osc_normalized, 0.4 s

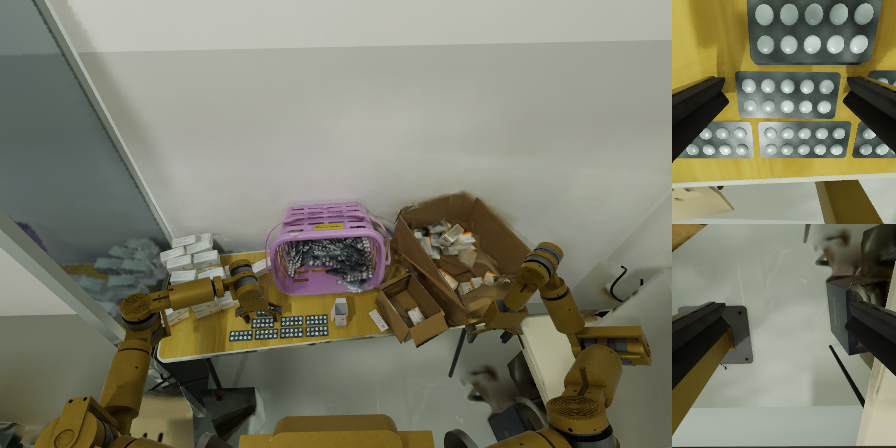R 358 -466 134, -2 0 -100, -1 -100 0, 91. L 501 270 5, 5 0 -100, 4 -100 0, 89. Camera -84 -6 1234, 65 0 -76, -1 -100 -1

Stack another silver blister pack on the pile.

[0.000, 0.000, 0.000, 0.000, 0.000, 0.000, -1.00, -0.017, -0.013, -0.043, -0.005, 0.006, -0.026, -1.00]
